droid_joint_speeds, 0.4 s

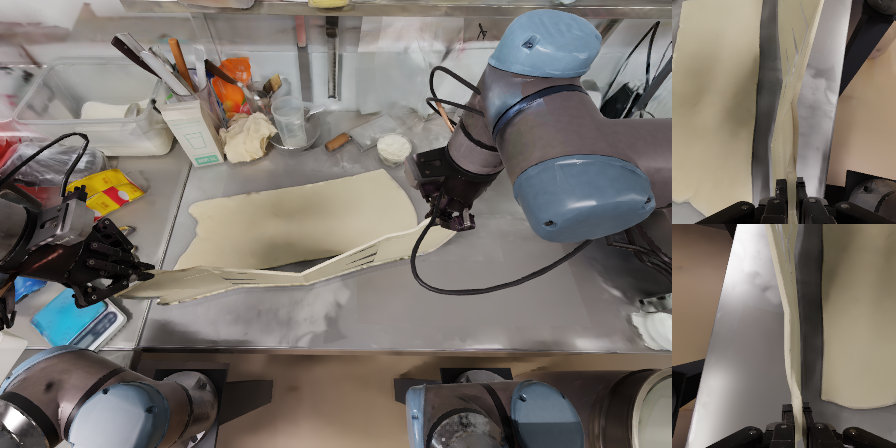R joints 93 -113 112 -89 -90 81, 319 -182 296, 0 0 -100, 98 21 -1, 9. L joints 70 -139 127 -89 -107 -123, 216 312 295, 7 -32 -94, -98 -20 0, 9. Camera 70 3 753, 46 -1 -89, 0 -100 1

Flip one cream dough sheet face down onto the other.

[0.00, 0.00, 0.00, 0.00, 0.00, 0.00, 1.00, 0.00, 0.00, 0.00, -0.01, 0.01, 0.00, 1.00]
